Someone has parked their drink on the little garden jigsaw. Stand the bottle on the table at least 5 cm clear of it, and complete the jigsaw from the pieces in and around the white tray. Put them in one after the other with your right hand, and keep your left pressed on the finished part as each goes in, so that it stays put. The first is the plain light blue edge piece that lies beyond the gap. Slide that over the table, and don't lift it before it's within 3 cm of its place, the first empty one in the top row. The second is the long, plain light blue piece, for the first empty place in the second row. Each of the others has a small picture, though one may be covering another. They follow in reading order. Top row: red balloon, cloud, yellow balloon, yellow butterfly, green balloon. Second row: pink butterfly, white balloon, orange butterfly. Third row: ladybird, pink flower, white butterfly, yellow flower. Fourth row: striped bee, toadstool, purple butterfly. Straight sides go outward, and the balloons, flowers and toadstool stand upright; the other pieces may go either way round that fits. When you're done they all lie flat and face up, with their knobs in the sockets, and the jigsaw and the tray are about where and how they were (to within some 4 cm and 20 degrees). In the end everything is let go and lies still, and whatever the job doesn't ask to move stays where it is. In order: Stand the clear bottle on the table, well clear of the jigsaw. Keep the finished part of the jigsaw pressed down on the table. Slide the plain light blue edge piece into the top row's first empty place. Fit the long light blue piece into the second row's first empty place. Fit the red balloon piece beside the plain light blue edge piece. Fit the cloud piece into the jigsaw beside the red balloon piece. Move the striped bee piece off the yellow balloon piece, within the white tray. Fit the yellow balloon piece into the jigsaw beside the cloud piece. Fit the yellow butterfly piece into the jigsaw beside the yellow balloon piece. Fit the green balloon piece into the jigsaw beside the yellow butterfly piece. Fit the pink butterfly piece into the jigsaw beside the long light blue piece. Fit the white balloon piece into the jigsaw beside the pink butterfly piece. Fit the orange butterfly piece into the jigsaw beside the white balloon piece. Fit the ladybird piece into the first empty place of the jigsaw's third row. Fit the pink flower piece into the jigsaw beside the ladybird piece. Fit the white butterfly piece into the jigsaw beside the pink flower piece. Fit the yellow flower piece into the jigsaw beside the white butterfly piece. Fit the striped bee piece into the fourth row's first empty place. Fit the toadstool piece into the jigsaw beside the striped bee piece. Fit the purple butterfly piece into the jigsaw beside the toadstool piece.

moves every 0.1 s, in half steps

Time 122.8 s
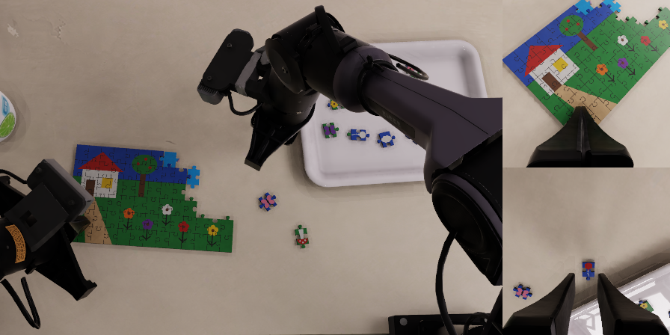C572 R531702323502600500549499587023 L471706294541585532564498423000

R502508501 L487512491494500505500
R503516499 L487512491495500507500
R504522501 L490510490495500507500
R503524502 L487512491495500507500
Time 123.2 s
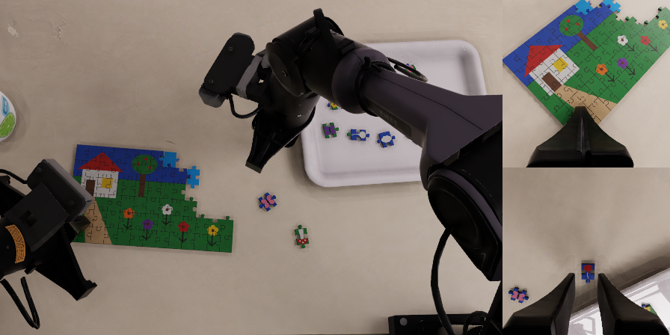C572 R532704323502600500549499587023 L471706294542585532564498423000

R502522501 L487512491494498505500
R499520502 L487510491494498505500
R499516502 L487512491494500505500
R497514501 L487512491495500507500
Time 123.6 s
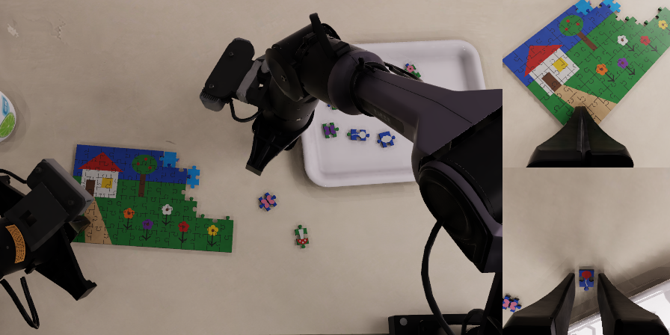C572 R532708323502600500549499587023 L471706294542585532564498423000

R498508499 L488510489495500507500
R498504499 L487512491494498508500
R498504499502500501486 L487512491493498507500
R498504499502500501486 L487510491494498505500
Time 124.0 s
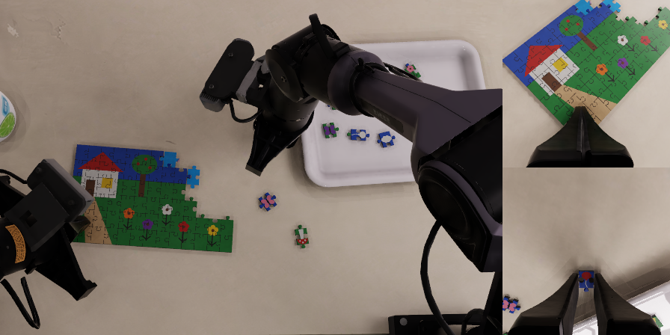C572 R532708323502600500549499587015 L471706294542585532564498423000

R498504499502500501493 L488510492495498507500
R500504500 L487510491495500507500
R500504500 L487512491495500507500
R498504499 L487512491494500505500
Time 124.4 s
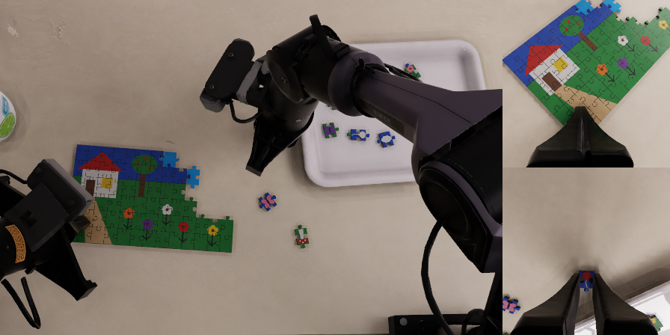C572 R532708323502600501549499587013 L471706294541585532564498423000

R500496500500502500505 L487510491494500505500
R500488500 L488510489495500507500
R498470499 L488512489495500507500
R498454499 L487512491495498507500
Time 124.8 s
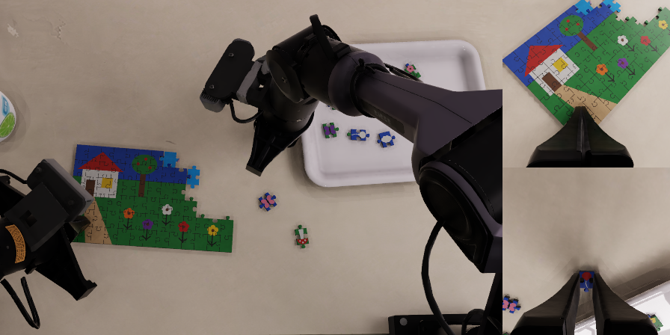C572 R532707323502600500549499587013 L471706294542585532564498423000

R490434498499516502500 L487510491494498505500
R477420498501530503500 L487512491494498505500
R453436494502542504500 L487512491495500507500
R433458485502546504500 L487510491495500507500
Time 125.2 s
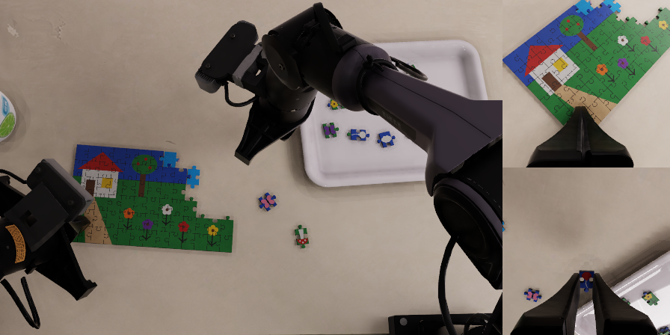C572 R529699322502600500562499578013 L471706294542585532564498423000

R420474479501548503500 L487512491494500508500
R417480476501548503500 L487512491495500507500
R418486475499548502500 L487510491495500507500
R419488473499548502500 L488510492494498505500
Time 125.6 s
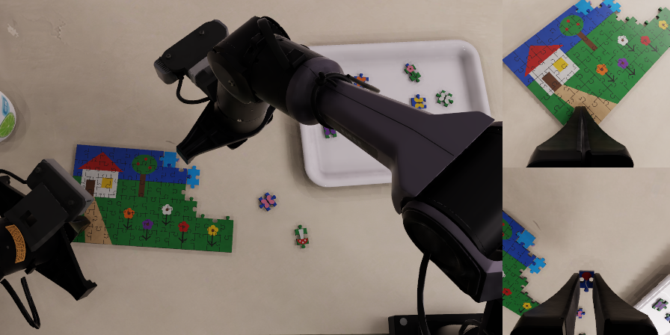C572 R516698319502600501580498560013 L471706294542585532564498423000

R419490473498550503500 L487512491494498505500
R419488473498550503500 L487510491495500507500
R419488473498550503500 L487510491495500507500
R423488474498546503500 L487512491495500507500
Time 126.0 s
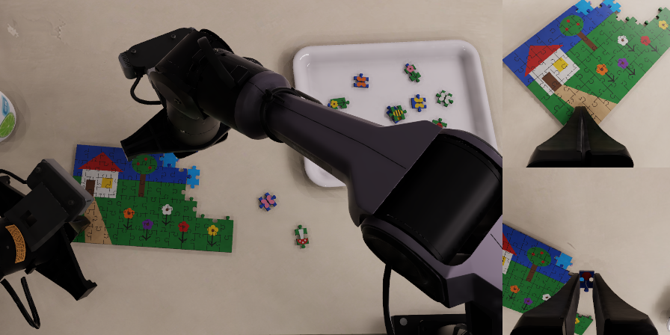C572 R503698315502600501593498537013 L471706294542585532564498423000

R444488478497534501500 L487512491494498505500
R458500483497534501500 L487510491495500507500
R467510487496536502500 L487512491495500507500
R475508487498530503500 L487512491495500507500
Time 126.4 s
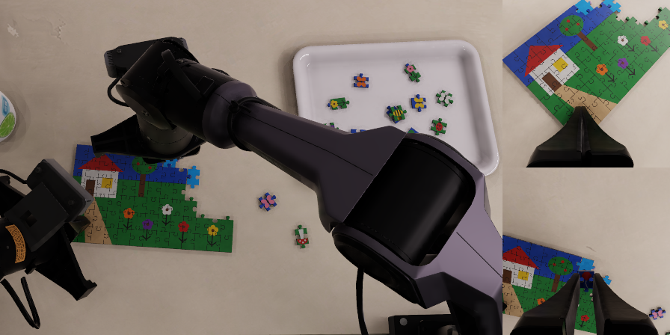C572 R497700313503600500598497519013 L471706294542585532564498423000

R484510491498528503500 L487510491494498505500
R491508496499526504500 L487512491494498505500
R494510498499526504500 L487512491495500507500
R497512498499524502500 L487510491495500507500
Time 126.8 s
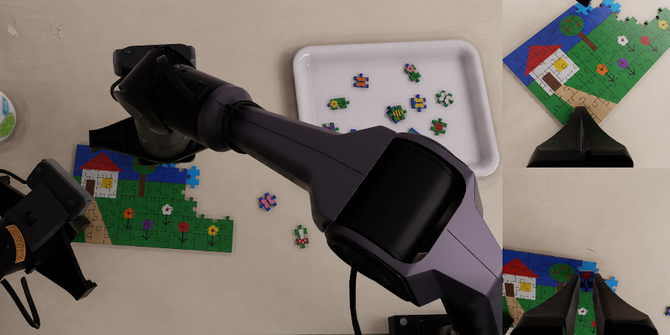C572 R497703313502600500600498506013 L471706294542585532564498423000

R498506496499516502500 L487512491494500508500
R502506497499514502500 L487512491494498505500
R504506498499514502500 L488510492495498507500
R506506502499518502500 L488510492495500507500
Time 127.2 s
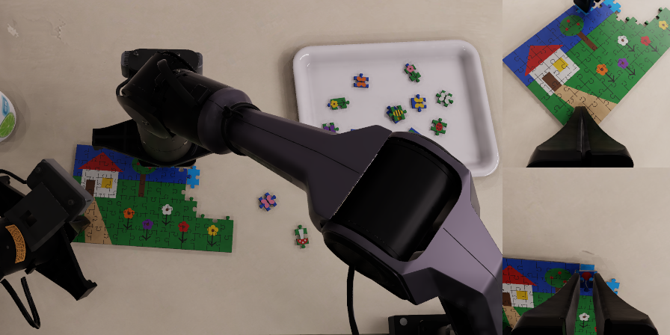C572 R497705313502600500600498499013 L471706294541585532564498423000

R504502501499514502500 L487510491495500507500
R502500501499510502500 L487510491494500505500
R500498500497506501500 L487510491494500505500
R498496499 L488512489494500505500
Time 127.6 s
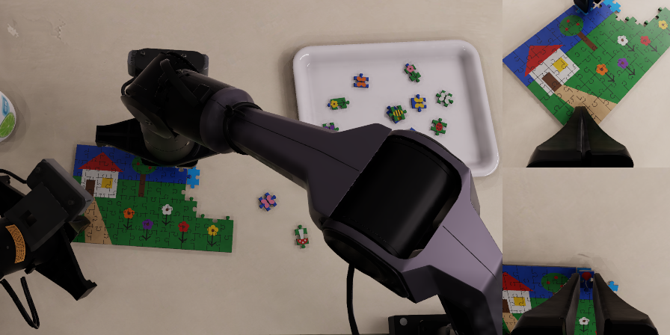C572 R498706313502600500600498495013 L471706294542585532564498423000

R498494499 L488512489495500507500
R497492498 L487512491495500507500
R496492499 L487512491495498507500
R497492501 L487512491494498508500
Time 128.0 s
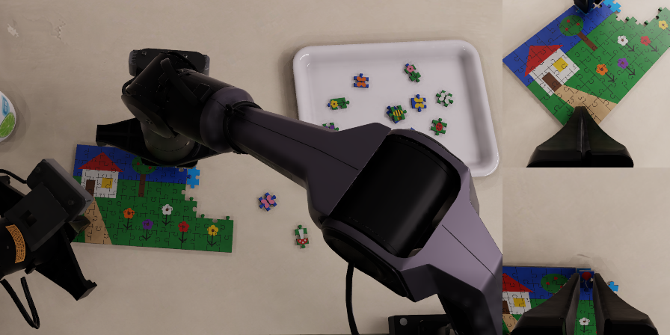C572 R498706313502600500600498494013 L471706294542585532564498423000

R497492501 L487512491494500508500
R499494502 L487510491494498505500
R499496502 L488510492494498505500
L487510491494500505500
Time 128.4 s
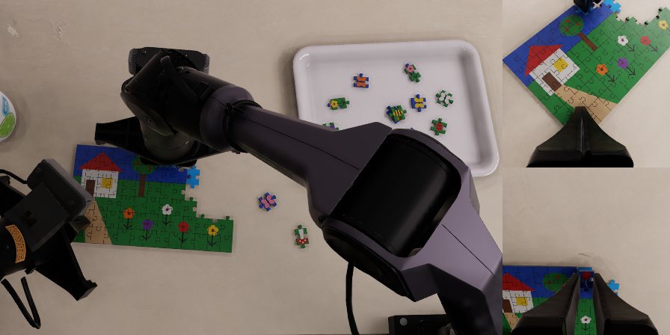C572 R498705313502600499600498493013 L471706294542585532564498423000

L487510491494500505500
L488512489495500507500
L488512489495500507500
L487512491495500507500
